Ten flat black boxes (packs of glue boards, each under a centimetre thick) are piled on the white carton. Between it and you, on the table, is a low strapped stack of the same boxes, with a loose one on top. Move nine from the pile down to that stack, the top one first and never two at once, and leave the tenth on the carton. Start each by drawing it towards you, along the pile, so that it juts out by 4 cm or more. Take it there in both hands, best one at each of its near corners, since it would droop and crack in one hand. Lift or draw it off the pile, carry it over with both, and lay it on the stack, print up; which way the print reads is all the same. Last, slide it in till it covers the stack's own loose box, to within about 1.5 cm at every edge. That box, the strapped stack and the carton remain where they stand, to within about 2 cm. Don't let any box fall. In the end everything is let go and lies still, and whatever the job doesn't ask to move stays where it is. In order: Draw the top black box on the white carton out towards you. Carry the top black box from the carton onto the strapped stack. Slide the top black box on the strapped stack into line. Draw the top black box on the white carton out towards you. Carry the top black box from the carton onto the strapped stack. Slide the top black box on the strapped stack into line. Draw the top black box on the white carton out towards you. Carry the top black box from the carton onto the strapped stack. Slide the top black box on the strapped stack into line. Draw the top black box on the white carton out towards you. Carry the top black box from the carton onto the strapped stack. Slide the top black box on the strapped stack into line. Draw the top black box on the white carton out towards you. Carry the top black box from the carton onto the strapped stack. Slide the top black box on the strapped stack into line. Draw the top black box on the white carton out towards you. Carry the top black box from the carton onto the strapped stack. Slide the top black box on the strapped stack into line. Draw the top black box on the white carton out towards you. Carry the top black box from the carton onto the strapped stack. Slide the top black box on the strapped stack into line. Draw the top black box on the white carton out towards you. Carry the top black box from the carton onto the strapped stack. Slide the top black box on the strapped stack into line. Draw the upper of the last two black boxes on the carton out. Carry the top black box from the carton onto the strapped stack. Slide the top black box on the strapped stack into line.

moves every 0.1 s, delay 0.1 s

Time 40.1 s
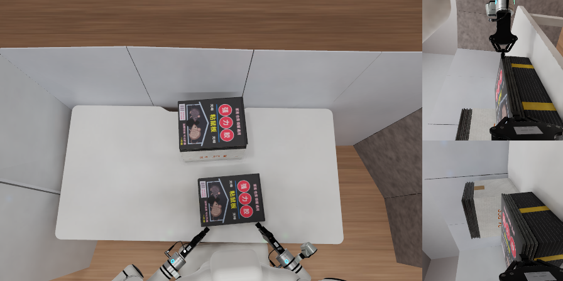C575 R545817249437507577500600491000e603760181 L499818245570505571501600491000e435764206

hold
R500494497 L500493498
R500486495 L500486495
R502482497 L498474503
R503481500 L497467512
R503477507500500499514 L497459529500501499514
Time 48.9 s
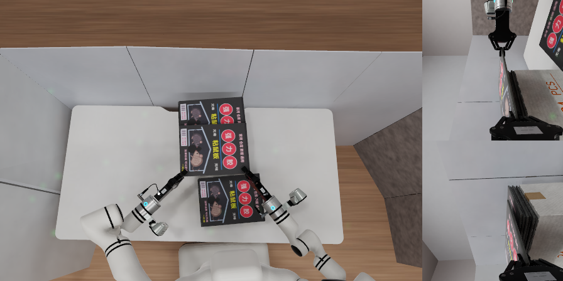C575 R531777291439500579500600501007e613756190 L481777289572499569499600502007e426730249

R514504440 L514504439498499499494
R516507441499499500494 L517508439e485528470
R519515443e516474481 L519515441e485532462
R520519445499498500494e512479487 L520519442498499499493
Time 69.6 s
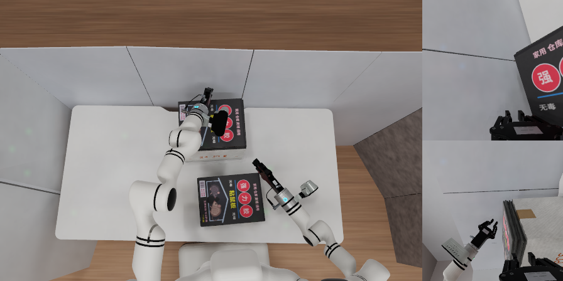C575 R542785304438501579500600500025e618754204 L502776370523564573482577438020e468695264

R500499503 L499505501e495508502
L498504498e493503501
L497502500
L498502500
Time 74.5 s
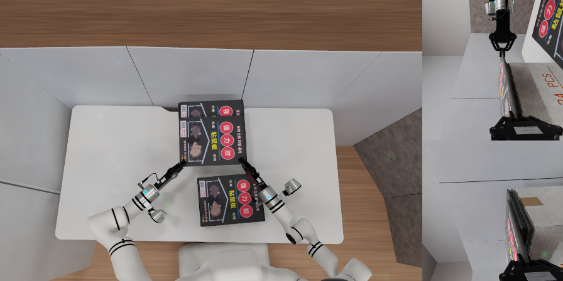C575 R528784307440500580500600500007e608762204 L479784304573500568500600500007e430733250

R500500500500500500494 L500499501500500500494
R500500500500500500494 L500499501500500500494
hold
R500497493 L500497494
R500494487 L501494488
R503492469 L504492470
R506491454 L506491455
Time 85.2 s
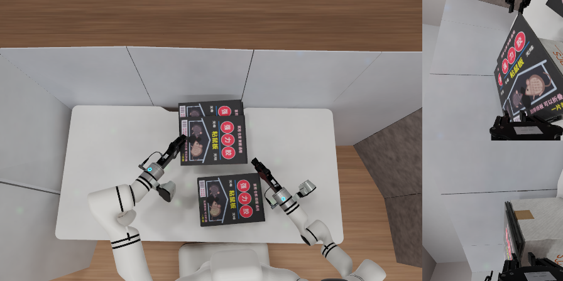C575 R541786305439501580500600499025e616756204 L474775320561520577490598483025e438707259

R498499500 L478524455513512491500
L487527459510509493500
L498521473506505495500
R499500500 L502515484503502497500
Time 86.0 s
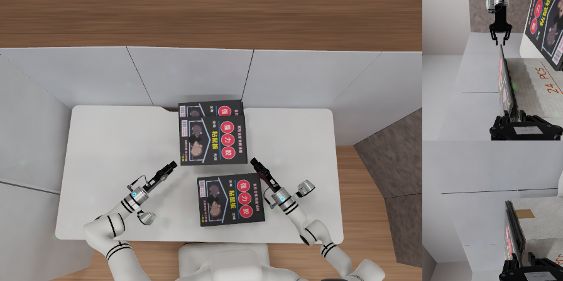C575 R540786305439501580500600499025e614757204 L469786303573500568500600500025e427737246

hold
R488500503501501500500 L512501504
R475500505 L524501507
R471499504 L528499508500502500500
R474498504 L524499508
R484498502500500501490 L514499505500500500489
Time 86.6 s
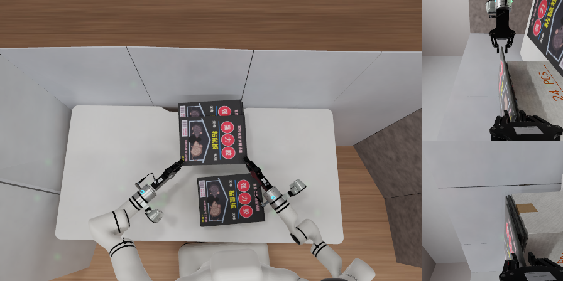C575 R531786307440500580501600500025e609761204 L478786305574500567500600500025e430736249

R492499501500500501490 L507500502500500500489
R498499501500500500479 L502500502500500500478
R500499500500500500484 L501499501500500500484
R500498500500500500494 L501499501500500500494
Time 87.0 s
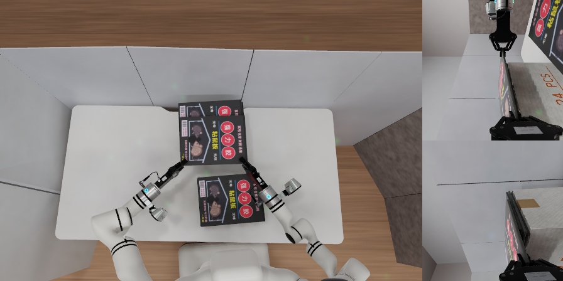C575 R529786307440500580500600500007e607762204 L479786306574500567500600500007e432736250

R500499499500500500494 L501499501500500500494
R500499499500500500494 L501499500500500500494
hold
hold
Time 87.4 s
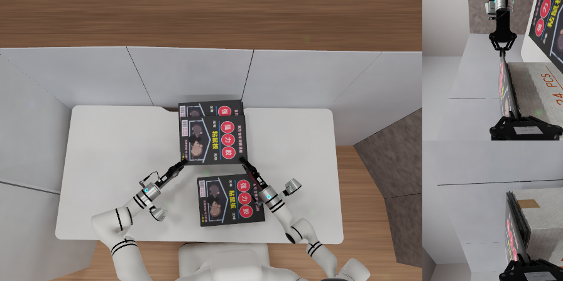C575 R529786307441500581500600500007e607762203 L480786306574500568500600500007e432735250

hold
R500497493 L500497494
R500494487 L500494488
R502493470 L503492471
R504492456 L505491456
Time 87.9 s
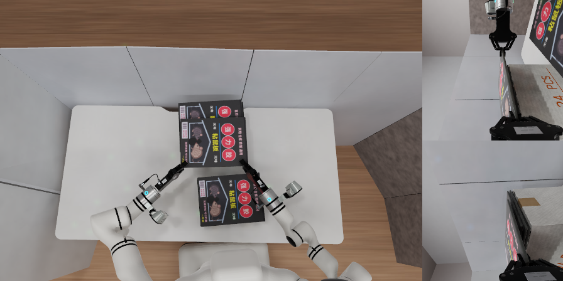C575 R529784303441500581500600500007e608761199 L480784302574500568500600500007e431735250

R508496444500499500494 L508496443
R511498439 L511498436499499499494
R515504437499498500494 L516504433498498499494e488522477
R518507438e519472472 L518507434498498499494e486527468
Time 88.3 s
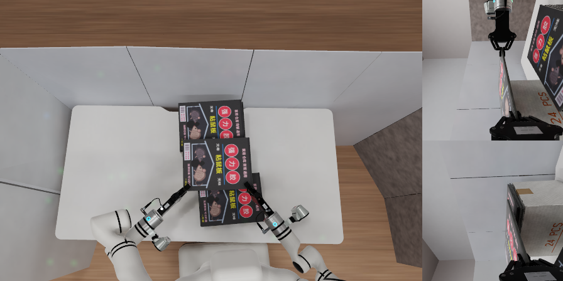C575 R533782281440499580500600501007e613755183 L484782278573499569499600502007e430739247

R520514440498498499494 L520514436497498499494
R522519442498497499494 L522519437496498499494
R522531449498497499494 L523531445496498499494
R522541455497498499494 L522540452496498499494e503533443
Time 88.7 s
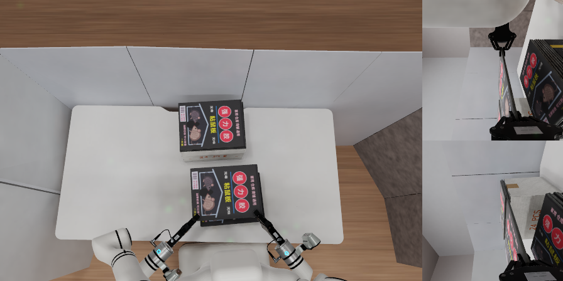C575 R542790254437501577500600499007e616748175 L493790251571501571500600499007e429753230

R516545471 L516545468e503524447
R508546484 L508545482
R502532495 L503531493
R500519500 L500518497
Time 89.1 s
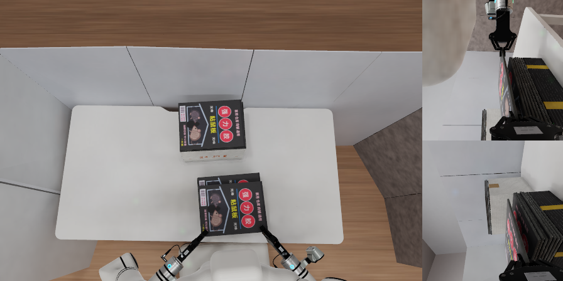C575 R547807245436503577501600497007e612753177 L498807242570502571500600497007e432762214

R499508501 L500508499
R500503501 L500502499
hold
hold
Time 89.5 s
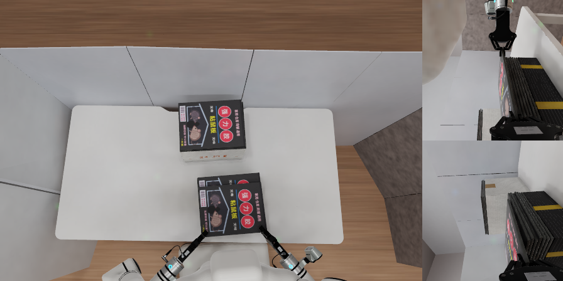C575 R547809245436503577501600497007e609756178 L498809241570502571500600497007e434763210

hold
R500503501500501500520 L500503499499501500520
R500505501500502500520 L501505499499502500520
R500505501500501500515 L501505500500501500515
R500505500 L501505499
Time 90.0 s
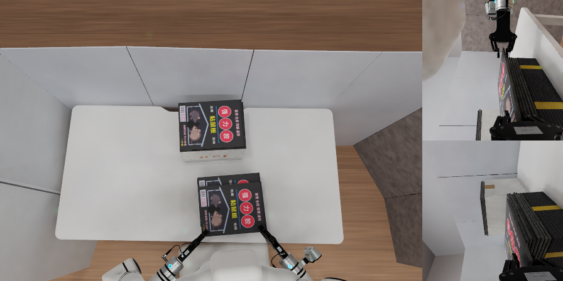C575 R547810246437503578500600497024e607757178 L498810242571502571500600497024e434763210

R498502486 L503503485
R496500471 L506501473
R497501471 L506500473
R500501481e490499488 L502500481
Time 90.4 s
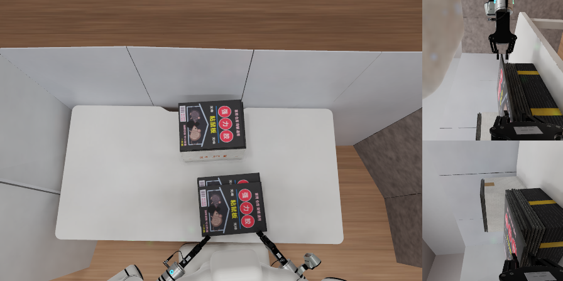C575 R546810239437503578500600497026e605757176 L499810235571502571500600497025e435764205

R501501490500501500475e492499491 L500500490500500500474e496498488
R502501496499501500475 L501501495500501500474e495498492
R499500508499500500487 L498502507500500501487
R499501516 L497501517
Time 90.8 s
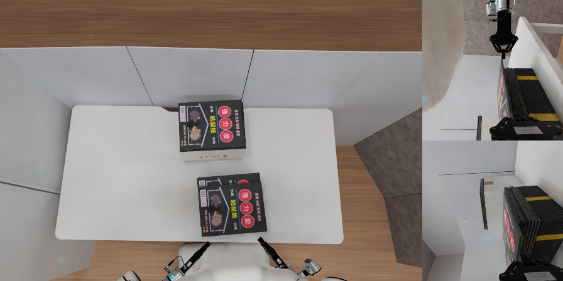C575 R545810236437503578500600496000e603757174 L500810232571502570500600497000e434764202

R500500525 L497501526
R500500530 L497501530
R500499524 L498501524
R500500516 L498501517
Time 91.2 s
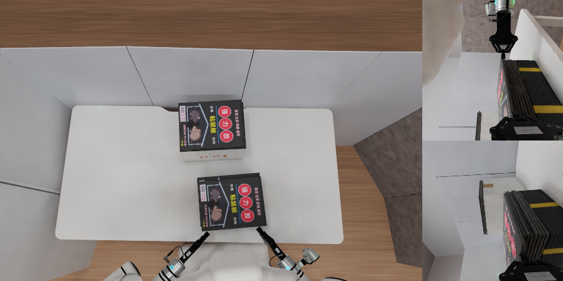C575 R545810246437503578500600496000e605757177 L499810241571502571500600497000e433763208

R500501507 L499501508
R501500502 L499501504
hold
hold
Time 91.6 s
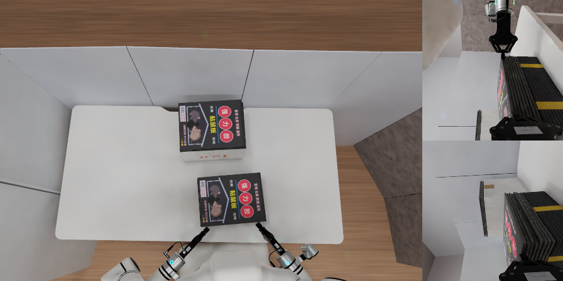C575 R545810249437503578500600497000e606757178 L499810245571502570500600497000e433763211

R501502500
R501502500
R501501500
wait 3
R500493497 L500493497
R500486495 L500486495
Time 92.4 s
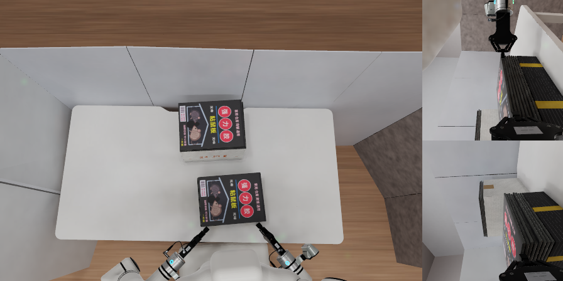C575 R545810248437503578500600496000e606757178 L499810245571503571499600497000e432762212

R502482497 L499475503
R503481500 L497467513
R503477508501500500514 L496462535500501499514
R503474516500500500507 L497460551500501499507
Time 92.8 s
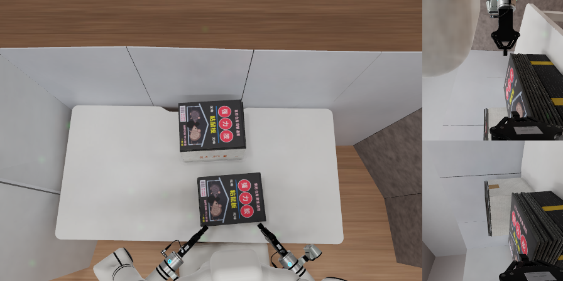C575 R546802249437503578500600496003e612751175 L498798250571503570500600496002e427754224

R502477523500500500513 L499465560500500500508
R501481526501500500507 L500471561
R499484529501500500515 L501476564497497503511
R498486530501500500511 L501478566494494506509
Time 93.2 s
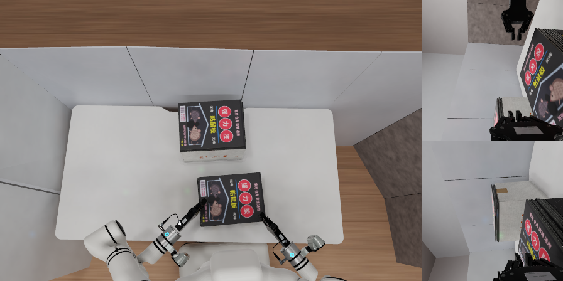C575 R546794260438503578500600496019e617748176 L497786276569506572498600493013e425737243

R498489531501500500508 L502481566491493506506
R497491532 L502484567490492507500
R496492532 L503487567489491508500
R496493532 L504488567489491508500
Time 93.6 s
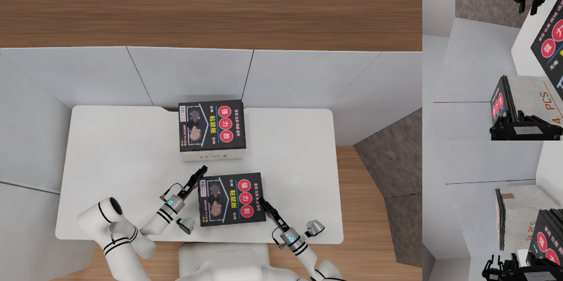C575 R546791272438503578501600497026e619749181 L497781301559522577492597479019e429717255

R495494533502500500500 L504491567488491509500
R495494533 L505492568488490509500
R495496533e499508527 L506494568488490509500
R495497533501500501500e498508529 L507496568488491508500e550464503
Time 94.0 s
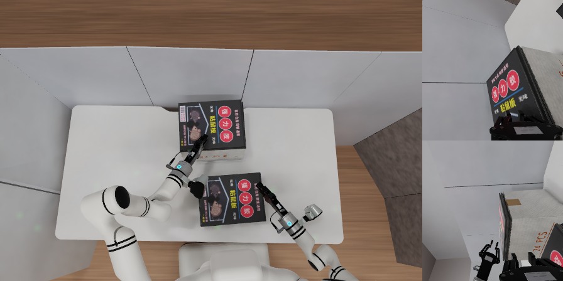C575 R545789285438502579501600498026e619752190 L497779329543544579484590458019e442694261

R493498533 L508499567489492507500e553482503
R493498533502500500500 L509502566490493509500
R494498530 L508505559491494507500
R494499527 L508506552493495505500
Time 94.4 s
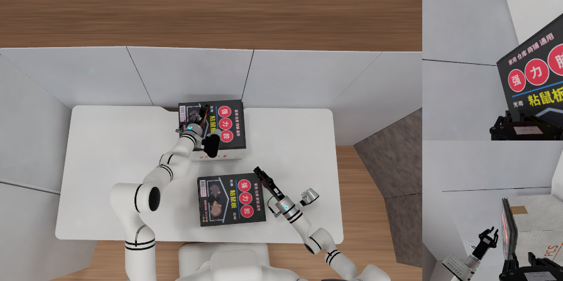C575 R543788299438500579500600500026e618754200 L500779357528560575482580442019e460689263

R495500518 L503509535496497503500
R496499511 L501509519497499502500
R498500505 L499508507
R499500502 L499504501
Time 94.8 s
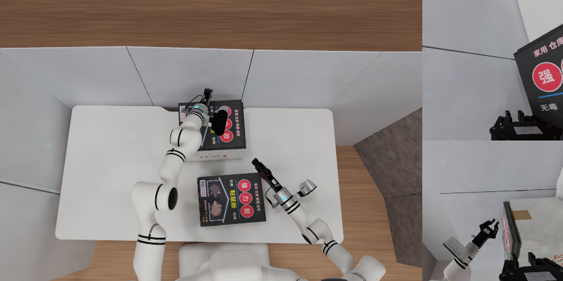C575 R542788305438500579501600500026e616756206 L501780371522565573481576438019e468701264

L499504499
L499502500
R498499499
R498499499 L499502499
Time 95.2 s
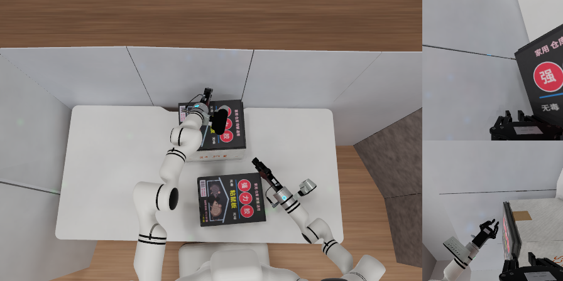C575 R542788306438500579501600500026e616756207 L501781371522565572481576437019e469703264

L499502499
hold
hold
hold
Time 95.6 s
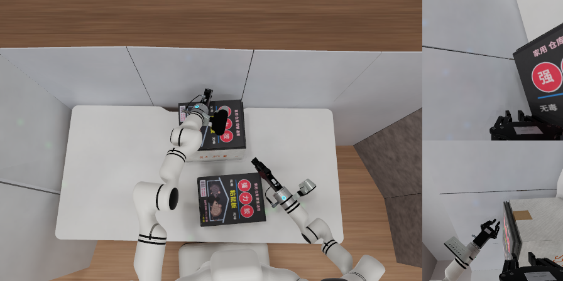C575 R542788306438500579500600500026e616756207 L501782371522566572481575437019e469703264

L499505500
L499510500
L500511498
L501508497
L501503491
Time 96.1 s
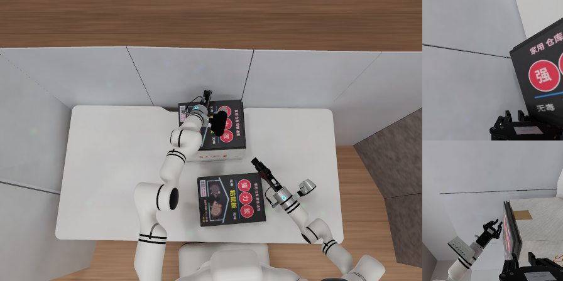C575 R542788306438500579500600500026e616756207 L501784371522565572481576437019e468703264

L502502484
L503498478
L503498472
L503499469
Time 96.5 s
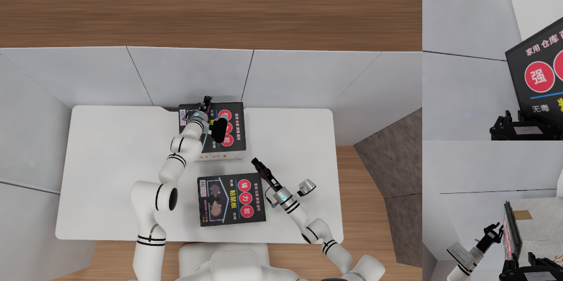C575 R542788306438500579500600500026e616756206 L501785362522565572482576437019e470695263

L503499470
L502492475e522476489
L499484480e520474487
L492482480502504504507
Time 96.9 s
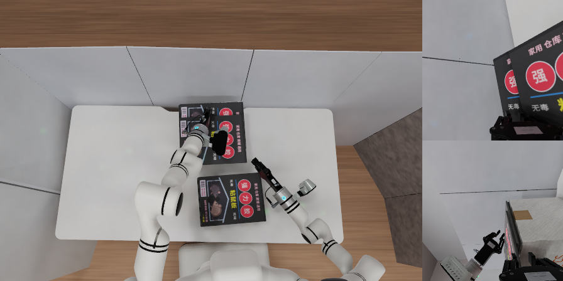C575 R542788306438500579500600500026e616756206 L501783351522566572483575436019e473685260

R499500500 L482485478502502501507
L471490470506505497500
R499499501 L465491465511509493500
R499499501 L460497460514510490500
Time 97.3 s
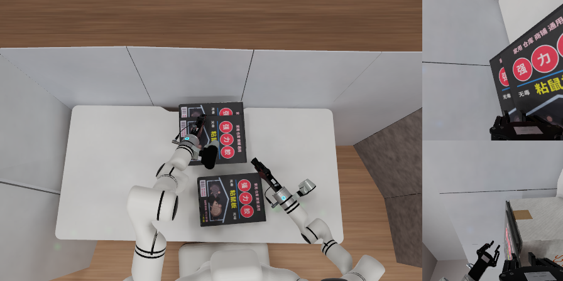C575 R541788306438500579500600500026e616756206 L493778341529560575480580444025e468680258

R498499501 L460499460517512489500e439541514
R498499501 L461504457518514488500
R498499501 L461507455518514487500
R499499501 L464513453517514488500
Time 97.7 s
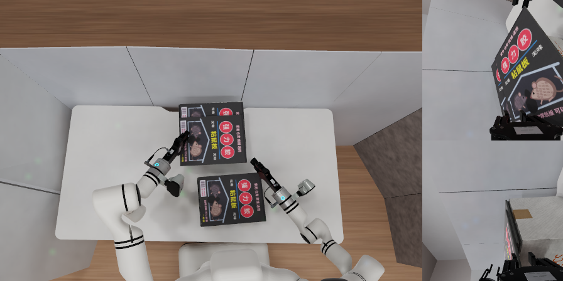C575 R541788306438500579500600500026e616756206 L478776325552532579485595471025e444697261

R499499501 L468517451517514489500
R499499501 L480522455514511491500
R498498501 L489526459510508493500
R499499501 L498519473506505494500
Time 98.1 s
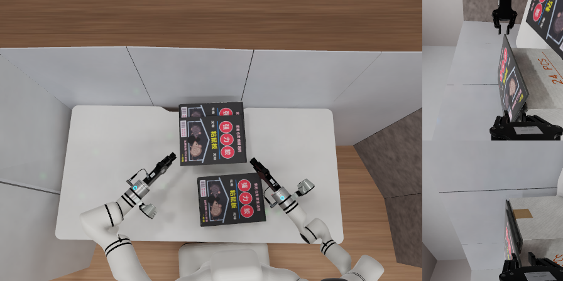C575 R540788306438500579500600500026e615756206 L468784306570504571497600497025e427729251

L501514485503503497500
L503505495
L501502498
hold
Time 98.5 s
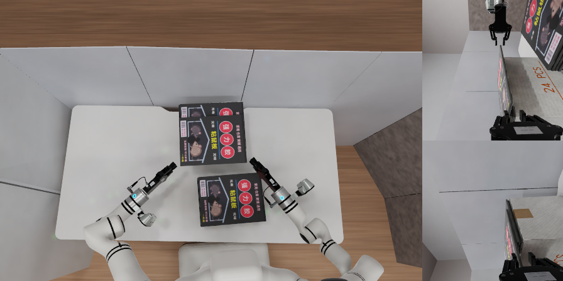C575 R540788306438500579500600500026e615757207 L468788302572500569500600500025e426738244

hold
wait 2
R487500503 L512499504
R475500506 L524499509
R471499505 L528499511
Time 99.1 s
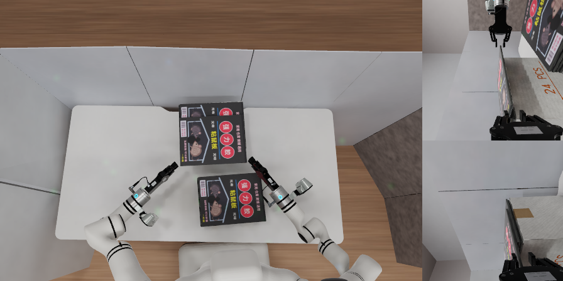C575 R537788307438500579501600500026e613758207 L471788303572500569500600500025e427738245

R474498504 L524499510
R484499503500501501489 L514499506500501500489
R493499501500501501489 L507499503501501500489
R499500500500500500478 L502500502501500500478
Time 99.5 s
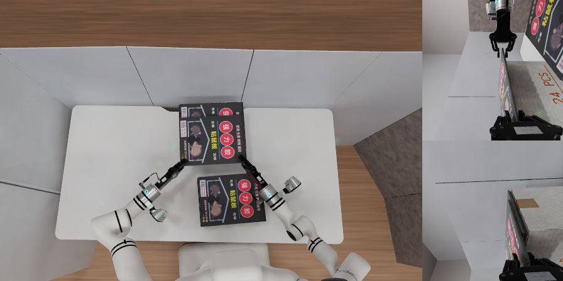C575 R528787308439499579500600501020e608761208 L479787306573500569500600500019e431737249

R500500500499500499484 L501499501500499500484
R500500500500500500495 L499499501500499501494
R501499500500500500494 L499499502500500500494
R500500500500500500494 L499499502500500500494
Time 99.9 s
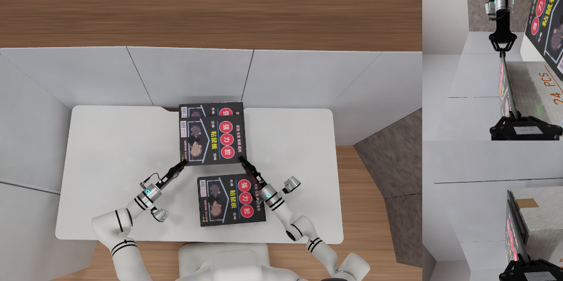C575 R528788309439500579500600500007e607762208 L479788306573500569500600500007e431737249

hold
hold
hold
R501497493 L499497495
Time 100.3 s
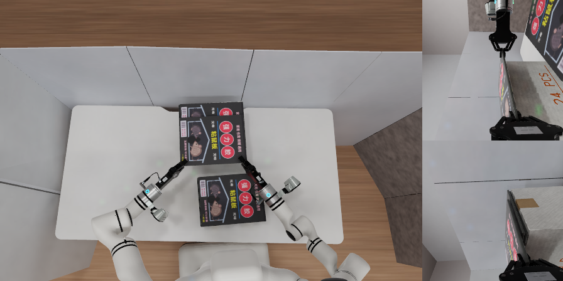C575 R528788309439500579500600500007e608761206 L479787306573500569500600500007e431736249

R501495487 L500495489
R503493471 L502493472
R505492457 L504492458
R510496445 L508495445
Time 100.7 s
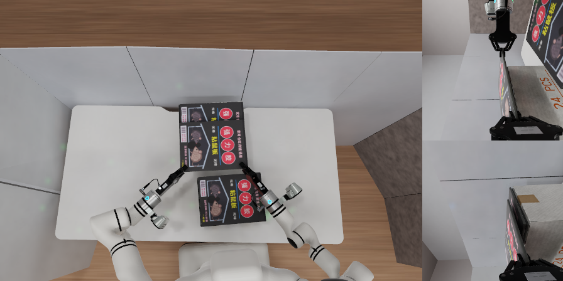C575 R529784298439500579500600500007e610759197 L480784295572500569500600501007e431737249

R513498439499499500494 L511498439
R516503438 L514503437498499499494
R518506439499499500494 L516506437498498499494e487525470
R521511441e514476477 L519511437497498499494e486528462
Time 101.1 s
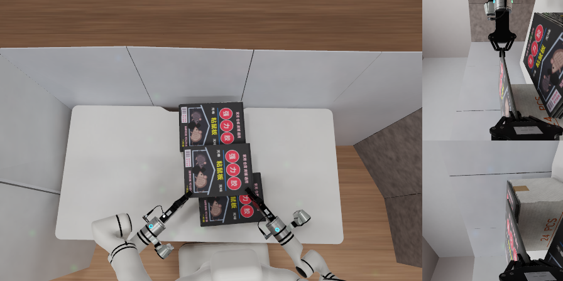C575 R535784272438500578500600500007e615752182 L486784269572499570499600502007e430744242

R522515442498499499494e512478482 L520515439497498499494
R524525448497498499494 L522525445496498499494
R524533452497499500494 L522533449496499499494
R518539468 L516539465e504525451
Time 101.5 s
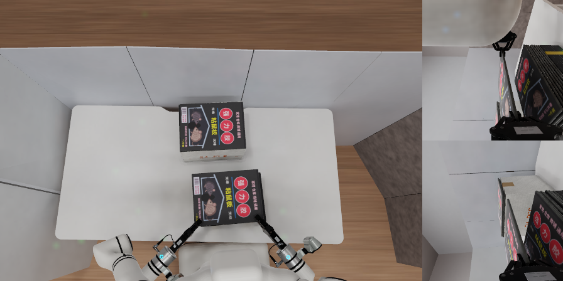C575 R542792253436502577500600498007e618747176 L494792249571501571500600498007e429754228

R512542483 L510542480e505518454
R506530495 L504529492
R503518500 L501517497
R501508502e492505499 L499507499
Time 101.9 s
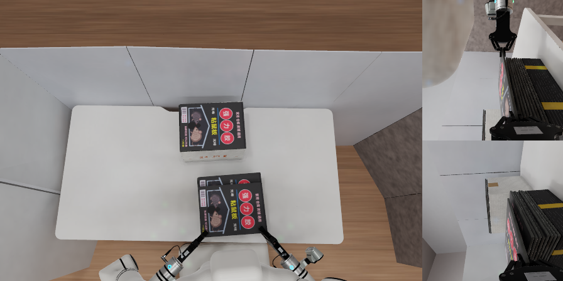C575 R546806245436503576500600497007e611753177 L498806241571502571500600497007e432762213

R501502503e496500496 L499502500
R502500503
R502500502
R502500502
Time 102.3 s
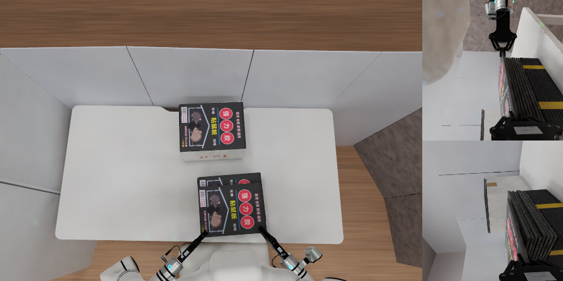C575 R546807245435502576500600497007e609754177 L498807241570502571500600497007e432762212

R502500502
R502500502
R502500502
R502500502
R502500501
R502502501499501500520 L500502500499500500520
R502504501499502500520 L500504499499501500520
R498506498500500499515 L501505499500502500515
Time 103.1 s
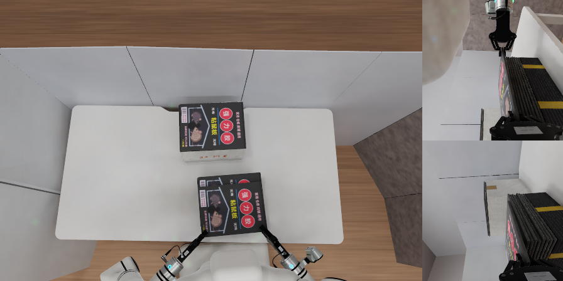C575 R548807247438503579500600496024e609755177 L497807242570503571500600496023e433762211

R494506496 L502506499
R493503482 L506503485
R491500468 L510500471
R492502468 L509498471
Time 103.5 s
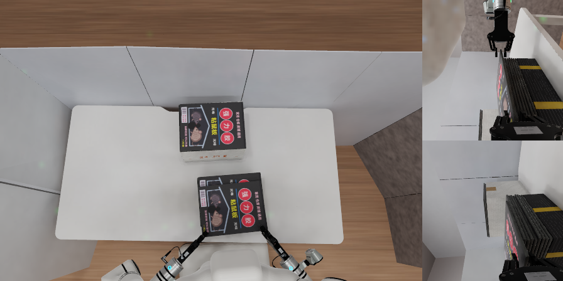C575 R547808241438503579501600497026e607755176 L498809237571503571499600497025e433763207

R495502478 L505499480e498500481
R496501487500498500475 L502500489500501499474e496499487
R495501491500498500475e494500494 L501501494500500500474
R494500503500498500487e498500497 L501500506500500500487
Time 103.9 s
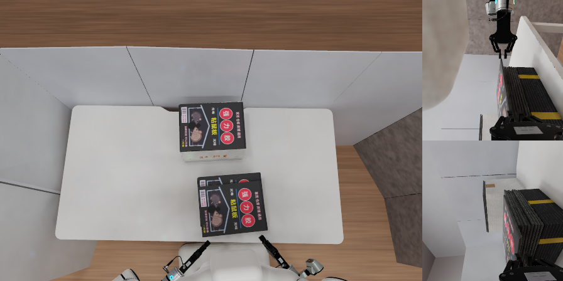C575 R547808236438502578500600497000e605755173 L499809232570502571500600497000e433764203

R495501514 L501499515
R494500522 L499500525
R494501526 L500500529
R495500520 L500500524
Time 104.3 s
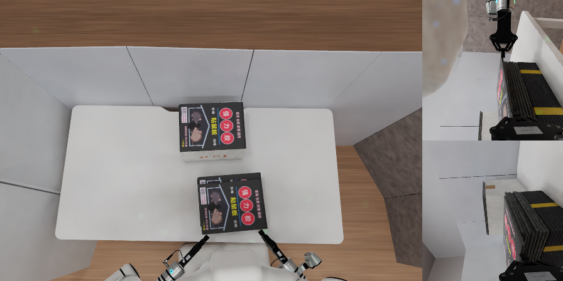C575 R546809245439503579500600497000e605756175 L499809241570502571501600496000e432763207

R495500513 L501500516
R496501504 L501500507
R496501499 L501499502
R496502496
